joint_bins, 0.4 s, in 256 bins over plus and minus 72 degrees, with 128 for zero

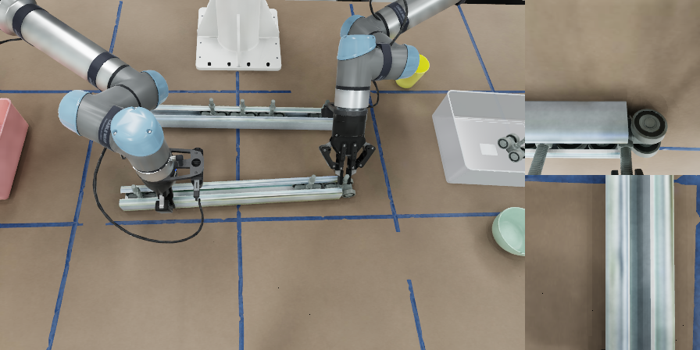R joints 40 -51 78 -79 116 -31, 538 -175 24, 0 0 -100, 100 3 0, 54. L joints -25 -108 -98 -121 -64 107, 525 252 72, 70 1 -71, -3 100 -2, 17. Camera 853 -6 814, -42 7 -91, 5 100 5

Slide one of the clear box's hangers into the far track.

128 128 128 128 128 128 41 129 123 130 131 129 127 0
